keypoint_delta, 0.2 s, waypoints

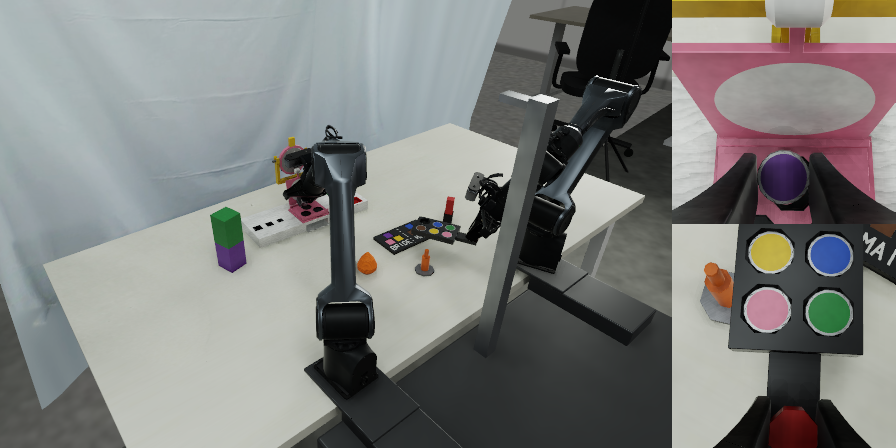R 313 620 917, -43 87 23, 44 -1 90, 20. L -85 655 1133, -33 82 46, 82 1 58, 23. Camera 722, 0 54 84, 100 0 0

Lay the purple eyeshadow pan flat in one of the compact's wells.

R500500500505500511495500489 L502499500492498496509499509
